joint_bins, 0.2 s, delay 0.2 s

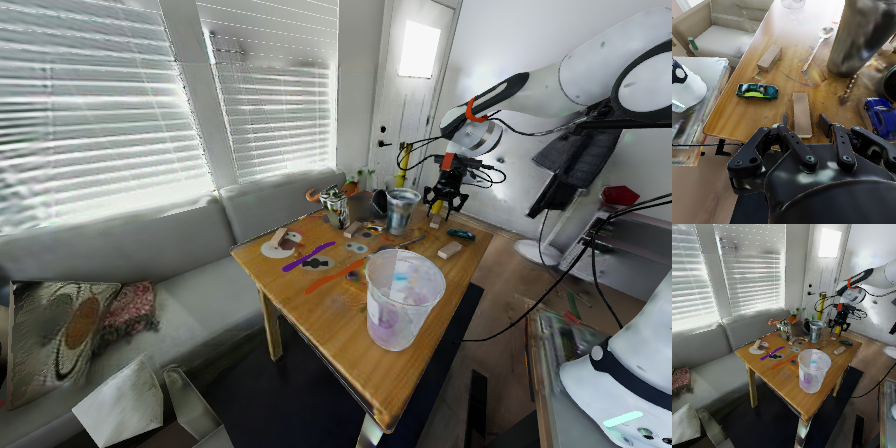R joints -12 20 -32 -107 39 84 32, 448 -198 18, -3 74 -67, 100 4 -1, 54. Camera 392 505 371, 47 -70 -54, -83 -56 1

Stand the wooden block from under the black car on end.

128 128 128 128 128 128 128 25
